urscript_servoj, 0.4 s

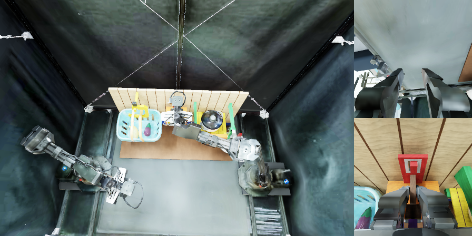R joints -16 27 -33 130 -82 -104, 297 4 277, 79 1 -62, 1 -100 0, 10. L joints -28 -34 40 8 55 -17, -103 215 203, -11 -48 -87, 97 -25 1, 27. Camera -216 12 1228, 44 -1 -90, 2 -100 2
servoj([-0.2824, 0.4656, -0.5738, 2.2735, -1.4232, -1.8137]) # right
rq_move(216) # right
servoj([-0.4896, -0.5977, 0.6907, 0.1481, 0.9623, -0.2970]) # left
rq_move(146) # left

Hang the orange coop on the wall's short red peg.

servoj([-0.2936, 0.4680, -0.5588, 2.2734, -1.4043, -1.8076]) # right
rq_move(255) # right
rq_move(145) # left
